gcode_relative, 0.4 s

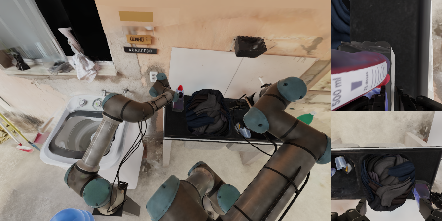R 376 -369 518, 47 3 -88, 1 100 3, 88. L 792 -37 92, 2 -31 -95, -2 95 -31, 20. Camera -104 -2 1078, 62 1 -78, 4 -100 2

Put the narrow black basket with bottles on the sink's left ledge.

T2 G91 G1 X-1.6 Y4.3 Z13.2 A-0.1 B0.5 C0.0 S19.9
